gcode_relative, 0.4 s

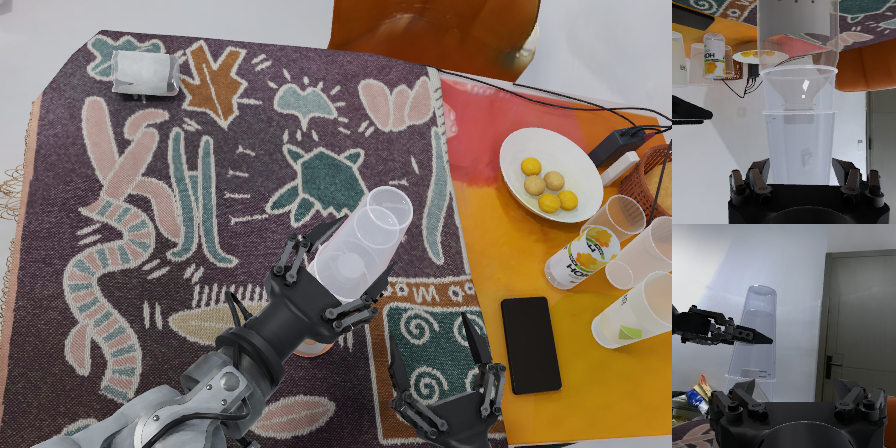R 347 -120 217, 95 23 22, 21 -97 11, 89. L 428 -42 268, 67 -74 -7, 75 67 0, 71. Camera 146 192 865, 43 -29 -85, -13 -96 26

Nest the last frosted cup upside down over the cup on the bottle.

T1 G91 G1 X0.0 Y0.0 Z0.0 A0.0 B0.0 C0.0 S89.4
T2 G91 G1 X-19.5 Y21.5 Z1.3 A0.0 B0.0 C-0.2 S89.4
